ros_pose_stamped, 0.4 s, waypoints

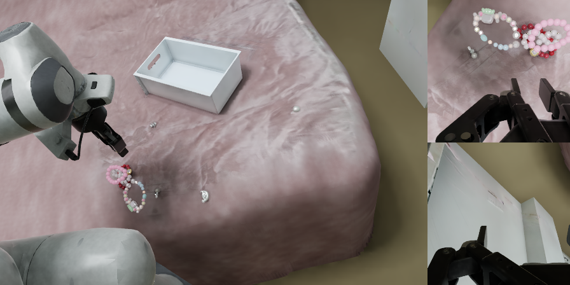R 350 -363 384, 50 -1 -86, -1 100 -2, 88. L 246 549 129, 0 -2 -100, 18 98 -2, 29. Camera 80 -1 696, 38 47 -80, 50 -83 -25
right_pose: {position: {x: 0.3503, y: -0.3635, z: 0.3842}, orientation: {x: -0.006, y: 0.965, z: -0.007, w: 0.261}}
right_gripper: {position: 0.0876}
left_pose: {position: {x: 0.2459, y: 0.5491, z: 0.1289}, orientation: {x: 0.092, y: 0.996, z: -0.012, w: 0.000}}
left_gripper: {position: 0.0292}

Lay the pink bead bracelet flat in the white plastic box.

left_pose: {position: {x: 0.2314, y: 0.5771, z: 0.0755}, orientation: {x: 0.146, y: 0.989, z: -0.001, w: 0.001}}
left_gripper: {position: 0.0301}
